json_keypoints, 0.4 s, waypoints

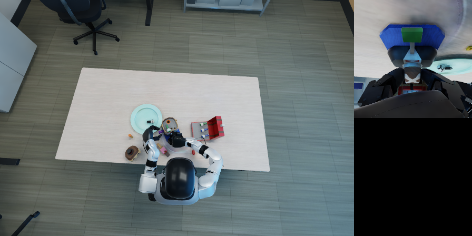R 298 46 76, 69 37 -62, -48 88 0, 23, tips -9 67 130, -9 96 128, -47 41 57. L 308 143 89, 37 -64 -68, 87 50 0, 31, tips 4 64 123, 3 103 129, 45 46 56. Camera 65 16 1132, 32 1 -95, 8 -100 1
{"right": {"points": [215.2, 1.1, 150.4, 308.3, 26.8, 76.0, 287.7, 64.7, 75.9], "thumb": [-9.1, 66.9, 129.7], "index": [-9.5, 96.0, 128.2], "middle": [-47.3, 40.7, 57.2]}, "left": {"points": [263.7, 219.2, 170.1, 330.0, 155.7, 88.8, 286.1, 130.3, 88.6], "thumb": [3.6, 64.0, 123.1], "index": [3.2, 102.9, 129.1], "middle": [45.0, 46.1, 56.3]}}

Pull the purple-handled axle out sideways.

{"right": {"points": [215.1, 1.1, 150.4, 302.7, 37.1, 76.0, 293.1, 54.6, 75.9], "index": [-9.5, 96.2, 128.2]}, "left": {"points": [265.8, 216.8, 166.7, 334.5, 154.1, 85.6, 284.5, 125.5, 85.8], "thumb": [3.4, 64.7, 123.0], "index": [3.1, 102.8, 129.1]}}
